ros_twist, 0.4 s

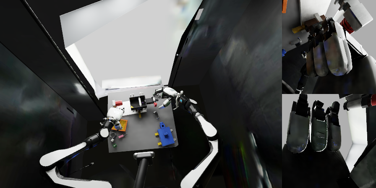R 538 -106 85, -27 96 -4, -96 -26 7, 88, tips 43 127 73, 47 13 83, 23 78 2, 36 76 -13, 48 75 -28. L 406 152 89, -1 -60 -80, 99 -13 9, 90, tips 27 -134 67, 32 -21 75, 9 -85 -1, 27 -83 -16, 40 -82 -29. Camera 74 8 1189, 43 0 -90, -4 -100 -2

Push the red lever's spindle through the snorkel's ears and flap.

right_twist: {linear: {x: 0.000, y: 0.000, z: 0.000}, angular: {x: 0.00, y: 0.00, z: 0.00}}
right_gripper: {position: 0.093}
right_thumb: {thumb_x: 0.000, thumb_y: 0.000, thumb_z: 0.000}
right_index: {index_x: 0.000, index_y: 0.000, index_z: 0.000}
right_middle: {middle_x: 0.000, middle_y: 0.000, middle_z: 0.000}
right_ring: {ring_x: 0.000, ring_y: 0.000, ring_z: 0.000}
right_little: {little_x: 0.000, little_y: 0.000, little_z: 0.000}
left_twist: {linear: {x: -0.023, y: 0.027, z: -0.057}, angular: {x: 0.15, y: 0.10, z: -0.09}}
left_gripper: {position: 0.095}
left_thumb: {thumb_x: 0.000, thumb_y: 0.000, thumb_z: 0.000}
left_index: {index_x: 0.000, index_y: 0.000, index_z: 0.000}
left_middle: {middle_x: 0.000, middle_y: 0.000, middle_z: 0.000}
left_ring: {ring_x: 0.000, ring_y: 0.000, ring_z: 0.000}
left_little: {little_x: 0.000, little_y: 0.000, little_z: 0.000}
